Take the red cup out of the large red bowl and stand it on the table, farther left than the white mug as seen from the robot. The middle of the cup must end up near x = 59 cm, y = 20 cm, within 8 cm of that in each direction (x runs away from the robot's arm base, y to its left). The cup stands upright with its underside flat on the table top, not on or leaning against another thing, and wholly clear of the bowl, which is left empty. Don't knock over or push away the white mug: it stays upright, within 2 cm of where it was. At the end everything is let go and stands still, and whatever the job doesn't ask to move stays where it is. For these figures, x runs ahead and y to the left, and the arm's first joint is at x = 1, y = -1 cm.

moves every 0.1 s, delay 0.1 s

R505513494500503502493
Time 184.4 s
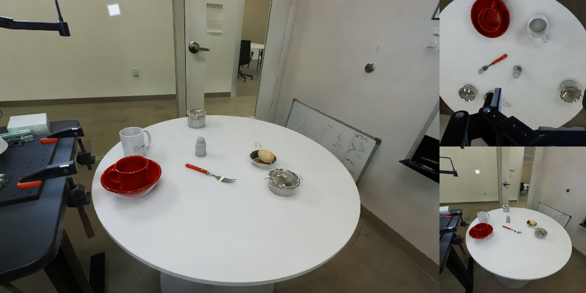C529 R417478417521598493458515589089e321420332

R510526489500506503493
R510524490501506503493
R514530488502508503492
R516532487502510504493
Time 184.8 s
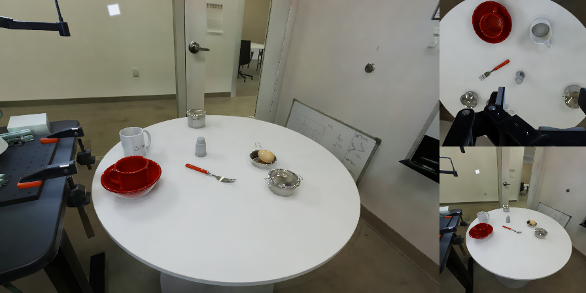C529 R418484415518598491460515590082e322420333

R518538484503512505493
R514529489503510504500
R514531489503510505493
R514532489503511505493
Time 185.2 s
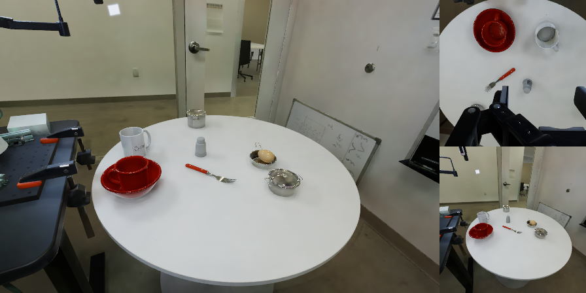C529 R423494410513599490468514594074e323418335

R516537488503512505493
R513529491503510504500
R513531491503510504493
R513533490503511505493
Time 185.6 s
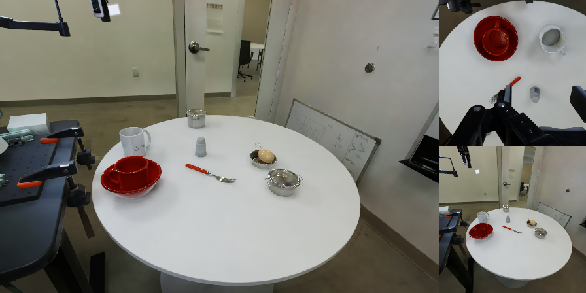C529 R426504406508599490475512596068e327416339

R515539488504513505493
R512530491503510504500
R513532490503511505493
R514534490503511505493
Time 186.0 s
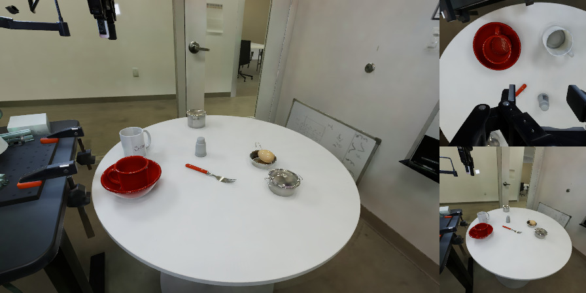C529 R429514402503599490484510598060e332413343

R515539488503513505493
R512531491503510504500
R512533491502511505493
R513535491502511505493
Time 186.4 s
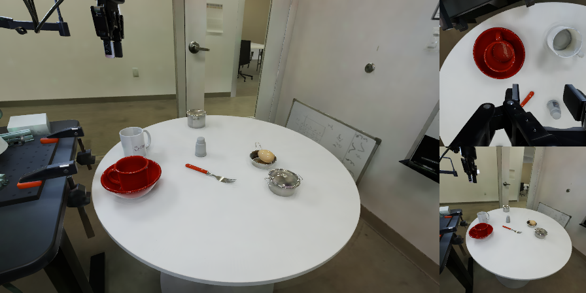C529 R433525398497600491492509599053e340410347

R515540490503513505493
R512532492503510504500
R512534491502511505493
R512536491502511505493
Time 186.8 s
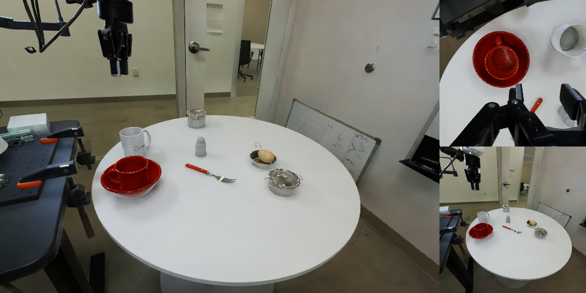C529 R436535395492599492501508600046e350408351

R514540490502513505493
R512532493502510504500
R512535494502509504493
R514537494502509503493
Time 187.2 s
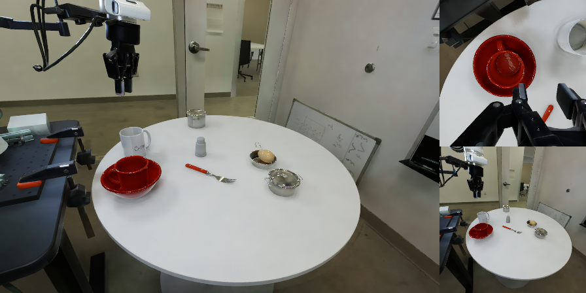C529 R438546391486599494509507599039e362407355

R515541493502509503493
R513532495501508502500
R513535495501505502500
R514538495501504501500
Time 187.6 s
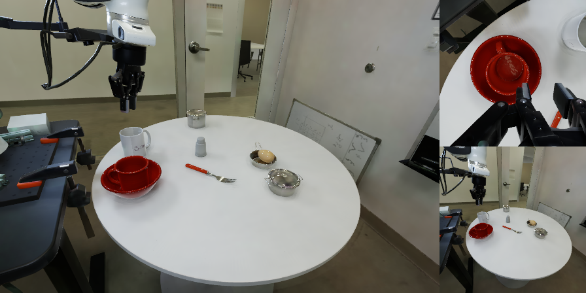C529 R440556389483599496515506599032e374408358

R514540493
R512534493
R511531493
R511527494
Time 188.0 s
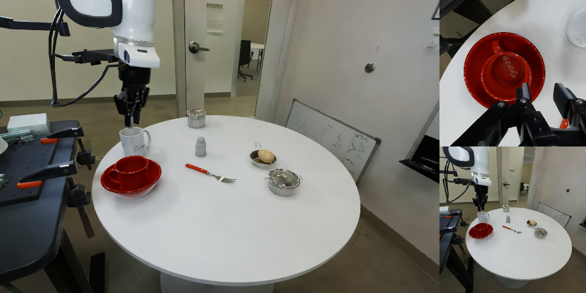C529 R442567388482598498518505598032e386411360

R510523495
R509520495
R508517496
R508514496
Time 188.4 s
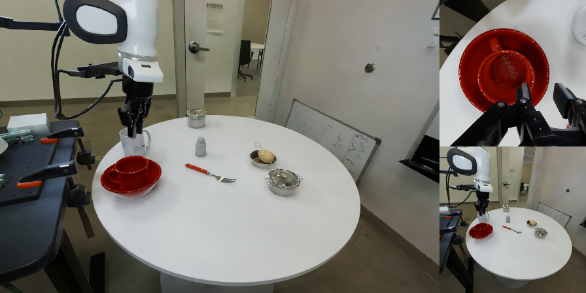C529 R443574387481598498518505598032e394414361

R507512496
R507511496
R507511496
R507511497
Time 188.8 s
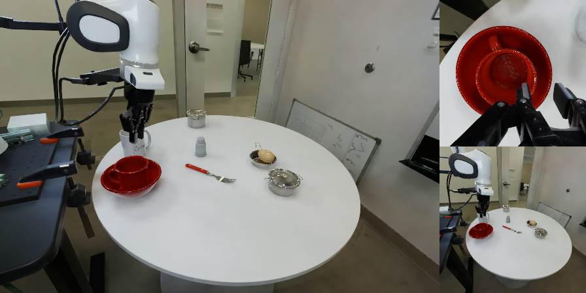C529 R443578387481598498517505598032e398416362

R506508497
R506505498
R506502498
R506501498
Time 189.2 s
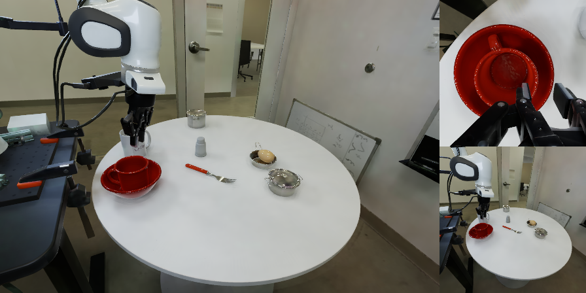C529 R443580387481598498517505598032e401417363

R505500497
R505500497
R504500498
R502501499
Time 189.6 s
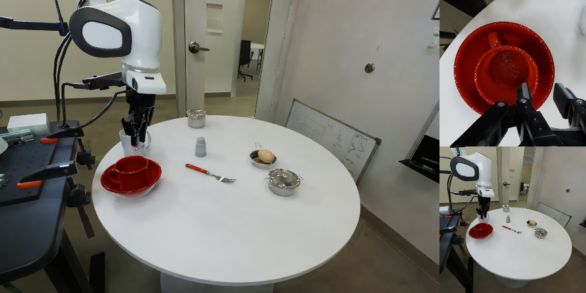C529 R444580386482598498518506598032e401417363

R501501499
hold
hold
hold
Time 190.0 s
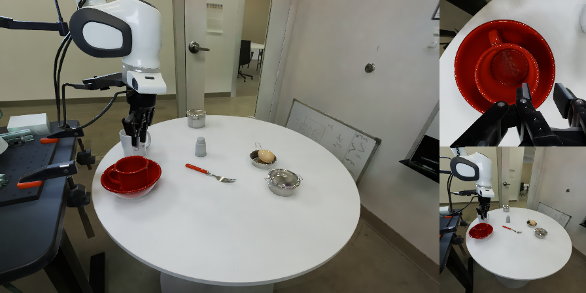C529 R445580386483598497518506598032e401418363

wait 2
R499510500
R498521501
R496531501
R495535501
R496530502
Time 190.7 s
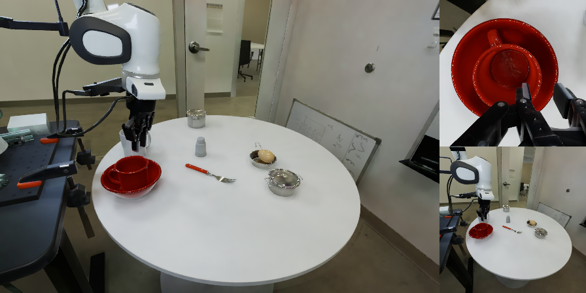C529 R444585386483599498518505598032e405420363

R497525503
R498519503
R498515503
R498512503
